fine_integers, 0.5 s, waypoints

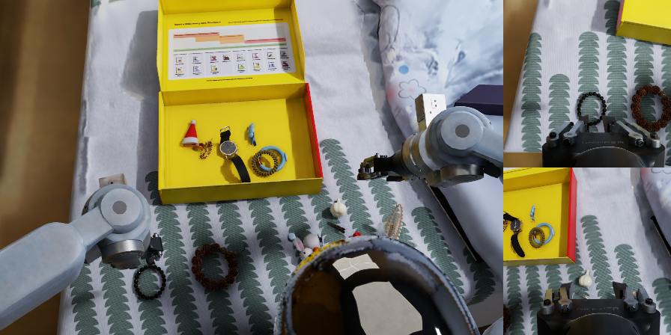R 420 -252 179, 31 15 -94, -18 -96 -22, 58. L 380 200 131, 13 0 -99, -1 -100 0, 22. Camera -41 104 1223, 46 -12 -88, -25 -97 0
42035,-25239,17874,-29015,3092,-4463,5751,38019,20042,13074,-31335,91,-1984,2157

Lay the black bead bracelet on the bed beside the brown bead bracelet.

42030,-25240,17846,-29015,3113,-4489,5822,39318,21979,16421,-31341,77,-2210,2302
